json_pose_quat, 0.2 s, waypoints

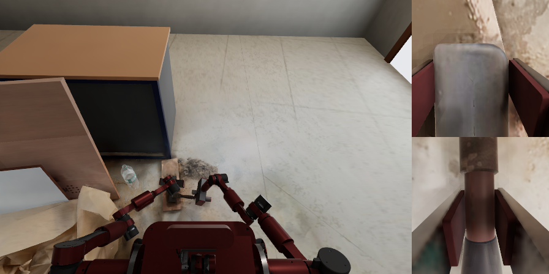R 521 28 46, 3 34 -94, 99 -10 -1, 19. L 617 180 40, 34 -5 -94, -10 -100 2, 49. Camera -80 -3 1425, 64 -2 -77, -1 -100 2
{"right": {"position": [0.521, 0.028, 0.046], "rotation": [0.118, -0.731, -0.660, -0.126], "gripper": 0.019}, "left": {"position": [0.617, 0.180, 0.040], "rotation": [0.016, 0.983, -0.046, 0.175], "gripper": 0.049}}

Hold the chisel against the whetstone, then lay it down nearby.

{"right": {"position": [0.520, 0.030, 0.043], "rotation": [0.125, -0.729, -0.659, -0.139], "gripper": 0.000}, "left": {"position": [0.617, 0.181, 0.040], "rotation": [0.016, 0.984, -0.045, 0.174], "gripper": 0.006}}
